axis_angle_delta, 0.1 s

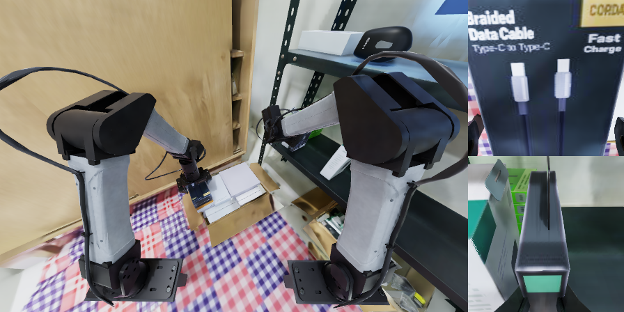R 473 -283 512, 48 -82 -31, -86 -51 0, 16. L 323 183 309, -2 0 -100, 47 -88 -1, 98. Camera -6 0 863, 69 1 -72, 1 -100 0

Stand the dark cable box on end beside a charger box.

right position: 0.4 -1.5 -0.2; rotation: -0.37 0.92 0.16 1.4; gripper: 0.0
left position: -0.1 0.0 -1.1; rotation: 0.27 0.96 0.07 0.2; gripper: 9.8
